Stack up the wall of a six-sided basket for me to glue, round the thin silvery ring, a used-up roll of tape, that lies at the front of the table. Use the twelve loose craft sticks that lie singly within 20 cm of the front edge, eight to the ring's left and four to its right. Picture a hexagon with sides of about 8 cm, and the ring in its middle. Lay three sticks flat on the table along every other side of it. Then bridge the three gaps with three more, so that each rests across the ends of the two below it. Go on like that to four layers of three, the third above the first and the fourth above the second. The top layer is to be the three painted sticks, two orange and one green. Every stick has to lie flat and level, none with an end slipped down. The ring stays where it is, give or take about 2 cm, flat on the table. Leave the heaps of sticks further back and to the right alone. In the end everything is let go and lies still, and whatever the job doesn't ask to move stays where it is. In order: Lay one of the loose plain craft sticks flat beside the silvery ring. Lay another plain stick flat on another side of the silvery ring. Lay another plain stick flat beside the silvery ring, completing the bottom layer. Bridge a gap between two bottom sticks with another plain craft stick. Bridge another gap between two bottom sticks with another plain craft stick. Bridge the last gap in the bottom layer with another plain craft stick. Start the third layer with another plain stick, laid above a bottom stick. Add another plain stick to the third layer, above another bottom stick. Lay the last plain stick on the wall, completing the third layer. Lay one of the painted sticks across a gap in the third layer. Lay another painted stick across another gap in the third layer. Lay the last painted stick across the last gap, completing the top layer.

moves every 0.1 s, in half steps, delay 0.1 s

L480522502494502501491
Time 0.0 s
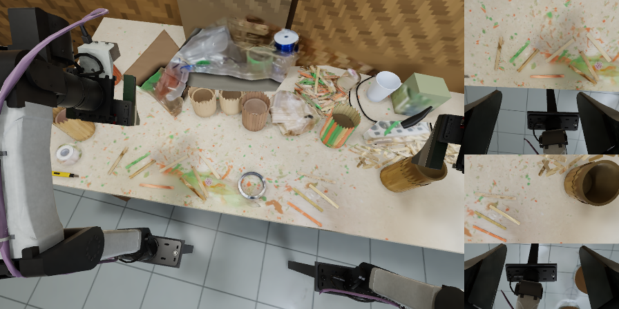C567 R611613295509587549598500482087 L433613324506587550599501485087

L460544501490506502491
L446564504486508502494
L444572506486512501490
L449568511488518500490
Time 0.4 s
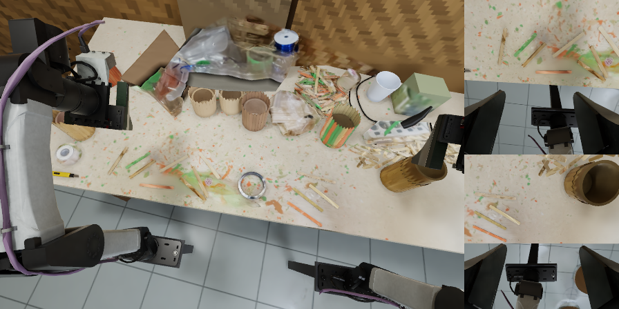C567 R611613295509587549598500482087 L425621323504590543599501487075

L452566515488518500494
L454570514488520502490
L455574512486520502490
L459570509488518500494
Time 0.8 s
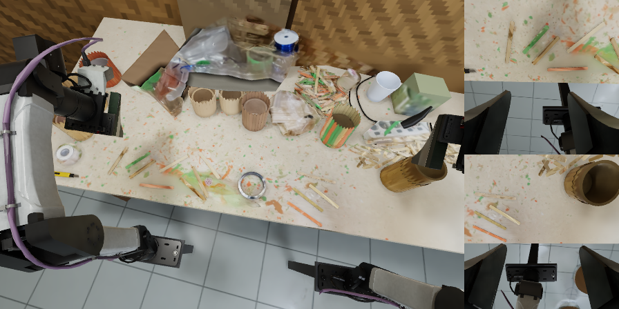C567 R611613295509587549598500482087 L417632324505594534598501482061

L459572509486518501490
L457576508486518501490
L463570507486516501494
L462574505486516502490
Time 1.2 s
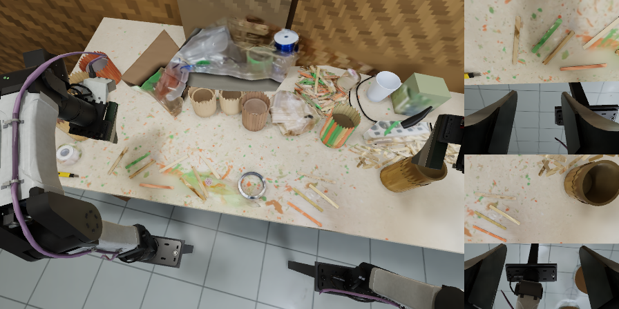C567 R611613295509587549598500482087 L410643325506596526597500476051

L462576503484516503490
L465570500485514505494
L463576499483514505490
L463580497481514508490
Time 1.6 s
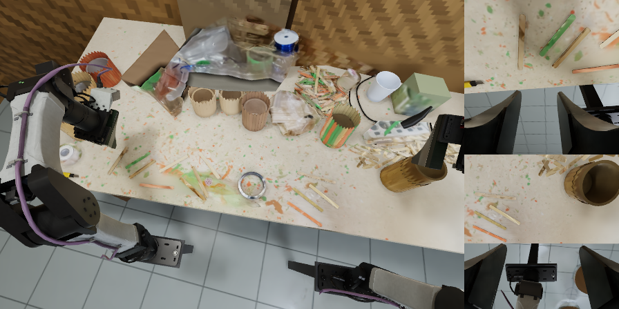C567 R611613295509587549598500482087 L406654326506598519596500471038

L466572494483512505494
L466578494481512508500
L466580494479514508500
L472572491481512508500
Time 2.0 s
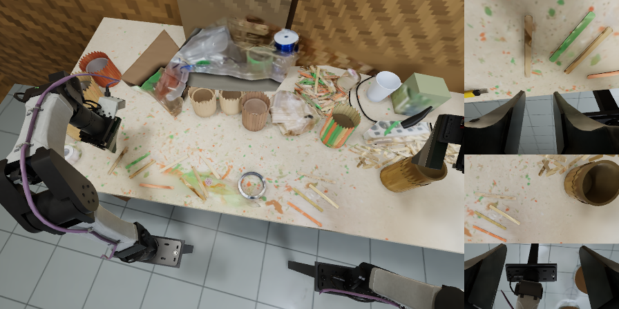C567 R611613295509587549598500482087 L401665327504599512594500466032

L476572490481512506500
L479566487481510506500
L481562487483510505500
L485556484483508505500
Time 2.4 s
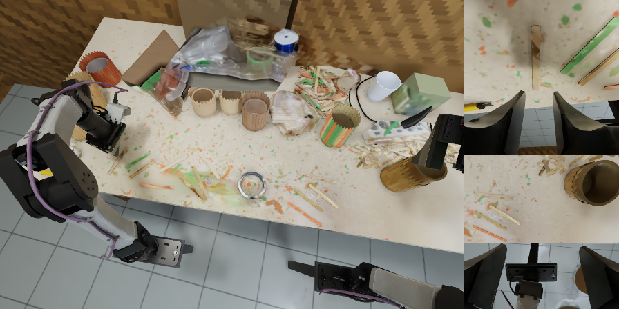C567 R611613295509587549598500482087 L398675328502600506593500462032

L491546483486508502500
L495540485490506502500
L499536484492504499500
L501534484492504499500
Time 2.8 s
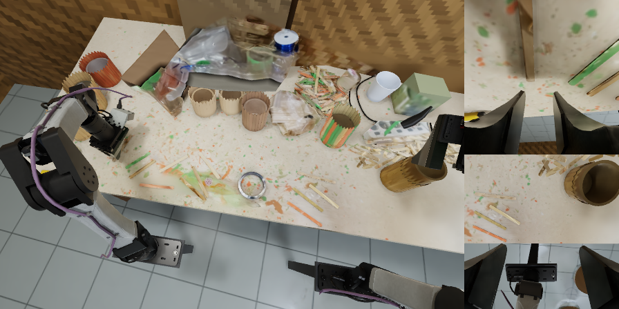C567 R611613295509587549598500482087 L397681328500600504592501461032

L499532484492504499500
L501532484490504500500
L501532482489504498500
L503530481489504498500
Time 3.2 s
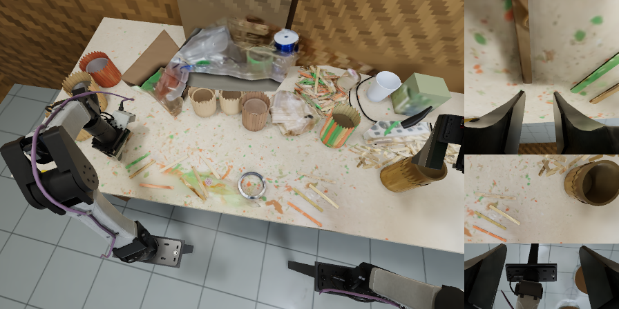C567 R611613295509587549598500482087 L397684329500600504592502461032

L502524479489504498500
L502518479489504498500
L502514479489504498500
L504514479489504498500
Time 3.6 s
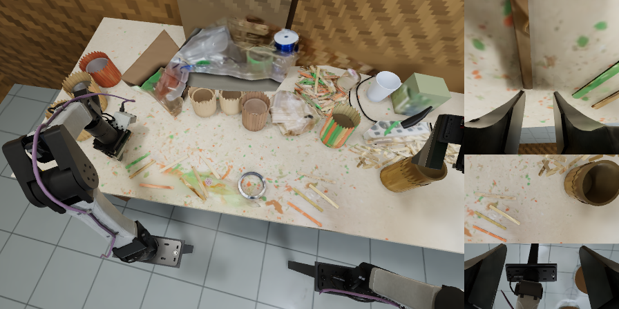C567 R611613295509587549598500482087 L397685329500600504592502461032

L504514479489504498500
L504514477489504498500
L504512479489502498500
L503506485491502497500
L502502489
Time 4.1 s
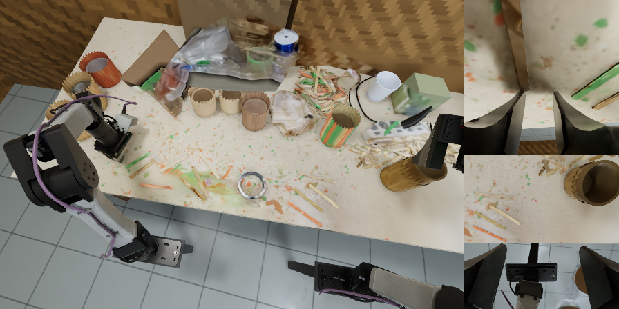C567 R611613295509587549598500482087 L397687327500600501591501460032

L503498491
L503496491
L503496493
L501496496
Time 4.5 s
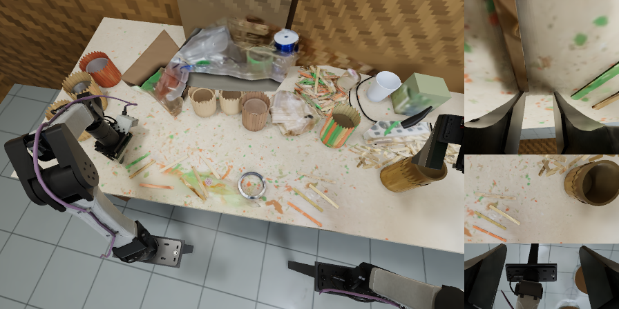C567 R611613295509587549598500482087 L397687326501600500591499459032

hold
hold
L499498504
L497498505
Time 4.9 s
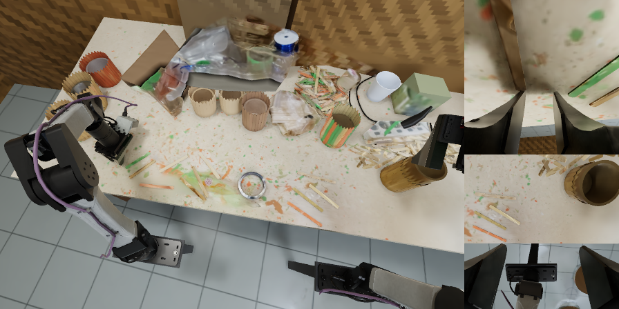C567 R611613295509587549598500482087 L397687326501600499591498459032

L497498505
L497498505
L497498505
L499498504
L499498504
L499484504
L499472504
L502472532
L507480552
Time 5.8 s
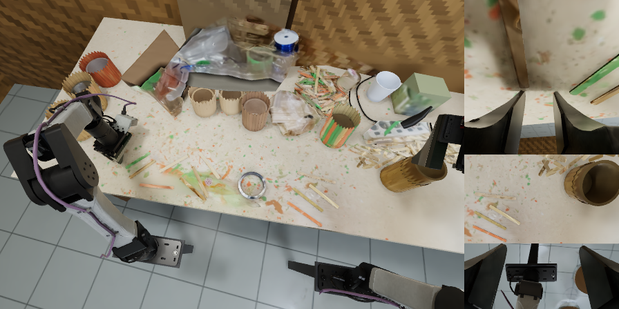C567 R611613295509587549598500482087 L397684327501600500591499459032

L509490547
L519500537496498499500
L523502528493496497500
L523498535496496499500
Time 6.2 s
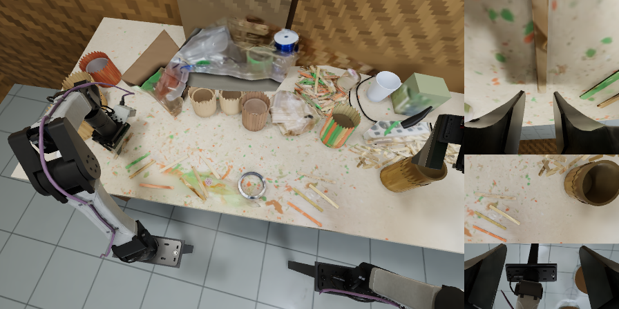C567 R611613295509587549598500482087 L396683336500600501591500459032

L520498531
L520498519
L518506507
L516514501
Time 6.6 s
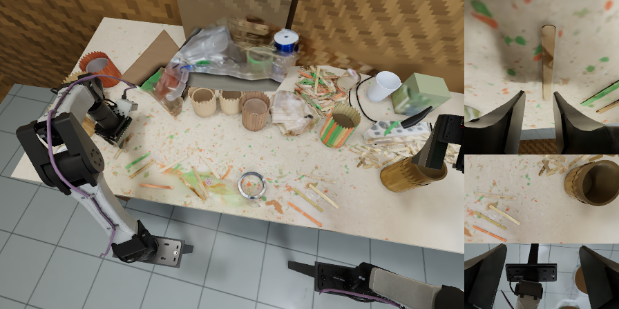C567 R611613295509587549598500482087 L396683341500600501591500459032

L518520499
L516522499
L516526499
L516526501
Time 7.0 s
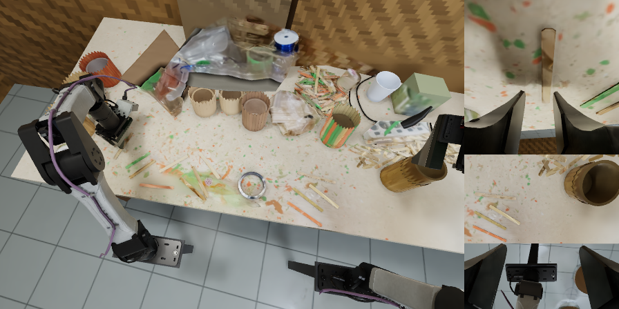C567 R611613295509587549598500482087 L396684340501600500591499459032

L516524501
L516522501
L516520501
L516518501
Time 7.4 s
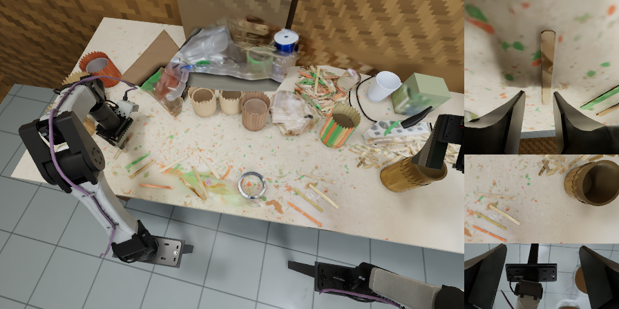C567 R611613295509587549598500482087 L397685340501600499591499459032

L513514502
L507508503
L500504502
hold
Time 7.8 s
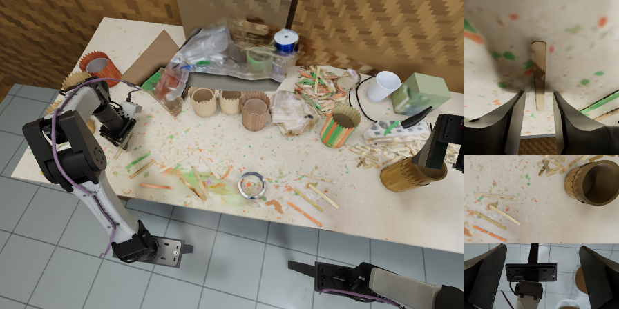C567 R611613295509587549598500482087 L398687341501600499592499460032

hold
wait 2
L500504500
L501510504
L501508504
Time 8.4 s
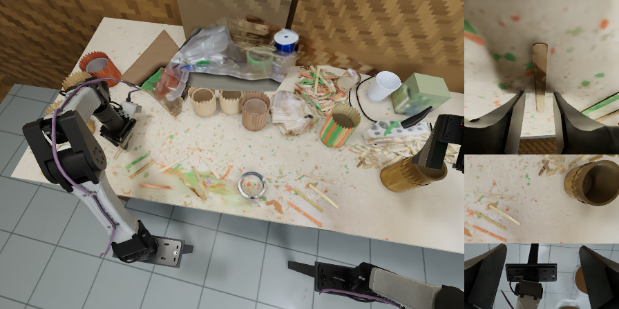C567 R611613295509587549598500482087 L398687341501600499592499460032

L501506504
L501504504
L501506504
L501506504
L501504504
L501504504
L498504502
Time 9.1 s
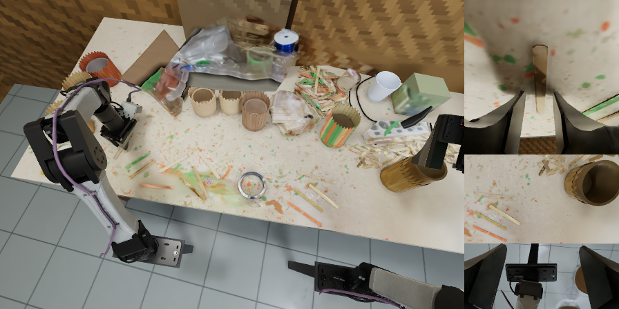C567 R611613295509587549598500482087 L398688341500600499592500460032

L498504502
L498504502
L498504502
L498504502
L498504502
L498504502500500500468
L498504502500500500468
L499504504502500500485
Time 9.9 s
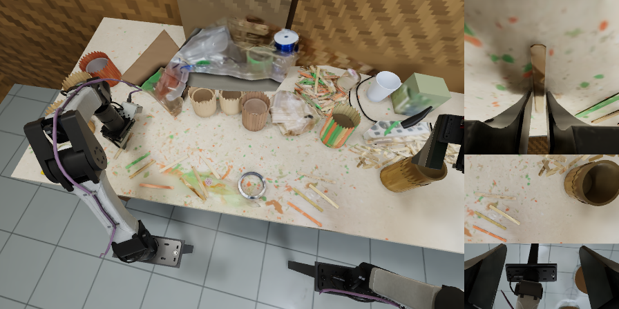C567 R611613295509587549598500482087 L398688341500600499592499460010

L498504502502500500491
L498504502502500500491
L498504502500500500491
L498480500
L498456500
L521432492502508500491
L546408475502518500491
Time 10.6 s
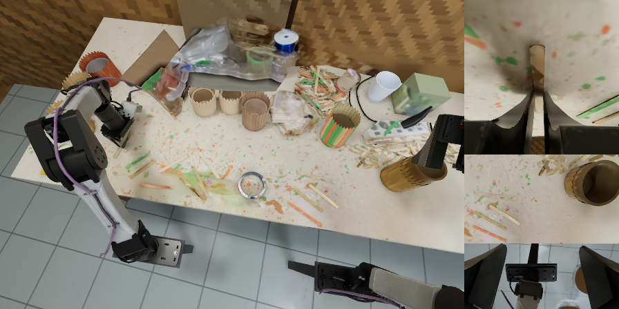C567 R611613295509587549598500482087 L398687342500600499592500460010

L572412459500524500491
L586414448502526500491
L587428442502524500491
L558446451500516500491
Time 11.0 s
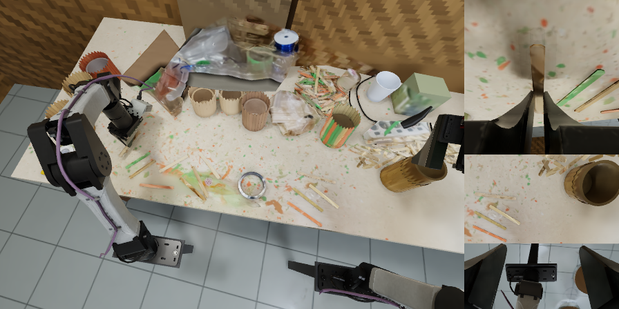C567 R611613295509587549598500482087 L411680338500600499586499450010

L556456451502514500491
L562458450502514500491
L576458446504516499491
L559456467510512500491
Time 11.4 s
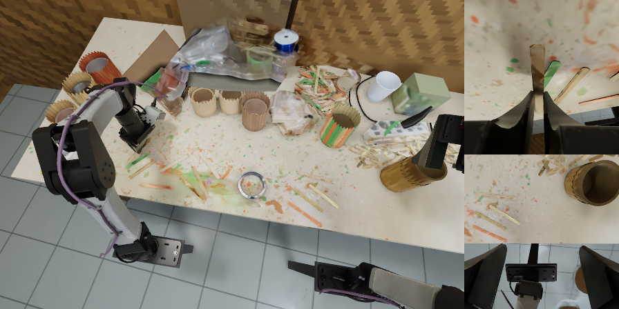C567 R611613295509587549598500482087 L421680331500600494581497441010

L557458469510510500491
L561462467512510500491
L574464460510514500491
L557464469512510500491
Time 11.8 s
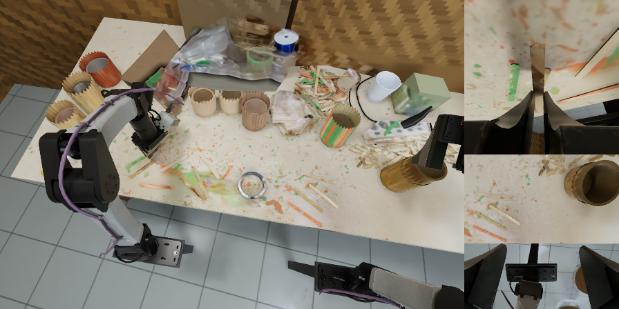C567 R611613295509587549598500482087 L432679325499600494575497434010

L554464472512508498491
L557466469512508498491
L572468461510512498491
L559468469510510498491
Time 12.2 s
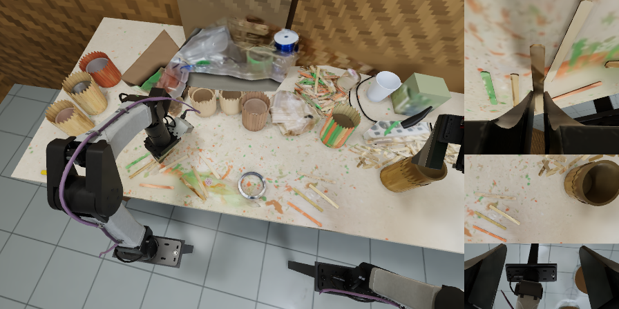C567 R611613295509587549598500482087 L443679321499600495570497428010

L555468470510508498491
L557468465509508496491
L570470459509512496491
L555468466509508496491
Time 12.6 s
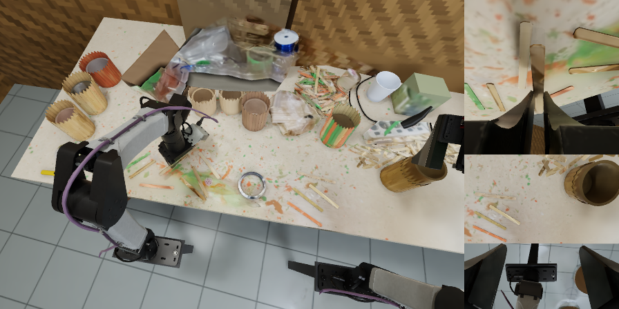C567 R611613295509587549598500482087 L453678316498600495563498423010

L555470468509508496491
L559470465509508494491
L570470459509512494491
L553470466509508494491
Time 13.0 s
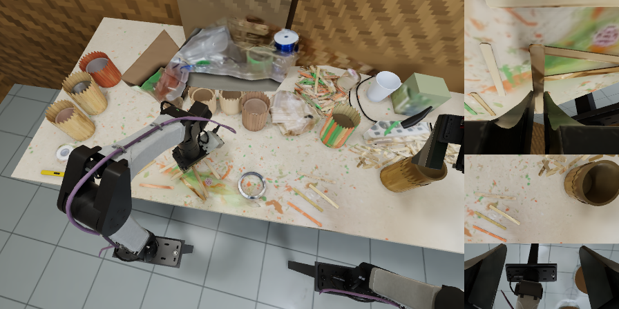C567 R611613295509587549598500482087 L464678311497600496556498417010

L551470468509506494491
L557470465509506494491
L572470461509510494491
L558470471507508493491
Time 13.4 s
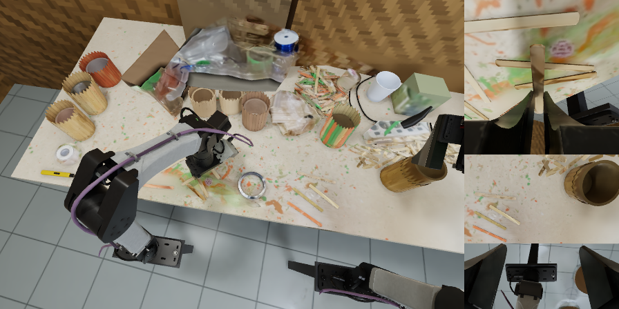C567 R611613295509587549598500482087 L474678305496600496550499413010

L557470477507506493491
L565470480507508493491
L580474471505512493491
L562476474503510495491
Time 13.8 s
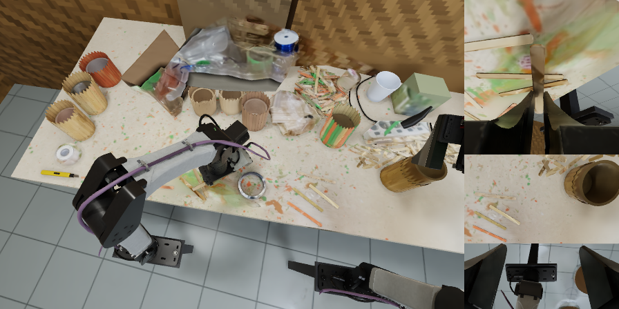C567 R611613295509587549598500482087 L485678300498600498543500410010

L556476474503508495491
L560474473503508495491
L575472466503512495491
L558472471502508498491
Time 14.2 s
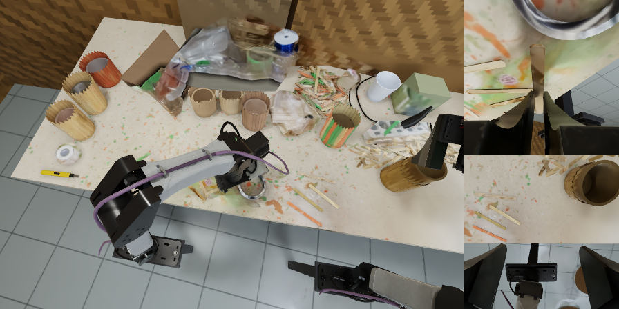C567 R611613295509587549598500482087 L496678296499600500536500407010

L552476470500508498491
L551478466500508500491
L562480460500512500491
L547478465500510500491
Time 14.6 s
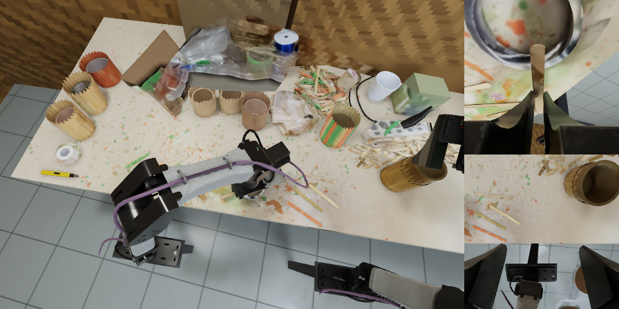C567 R611613295509587549598500482087 L508679291500600500529500404010

L545480467498510500491
L543482470498508502491
L550484471498510502491
L543484466498510502491
